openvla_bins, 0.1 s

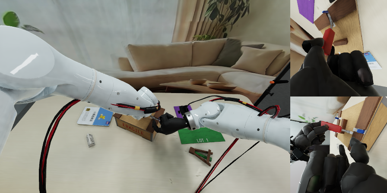R 64 123 663, -41 8 91, 90 -15 41, 29, tips -8 -133 192, -6 -169 190, -20 -127 109, -5 -129 101, 11 -125 93. L -2 48 685, 63 14 76, -77 16 61, 21, tips -21 121 189, -25 152 183, -33 122 110, -15 126 104, -3 128 97. Camera 704, -1 -72 -70

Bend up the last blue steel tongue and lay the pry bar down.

128 128 128 128 128 128 86 128 128 128 128 128 128 128 128 128 128 128 128 128 128 128 120 131 125 123 127 133 12 128 128 128 128 128 128 128 128 128 128 128 128 128 128 128
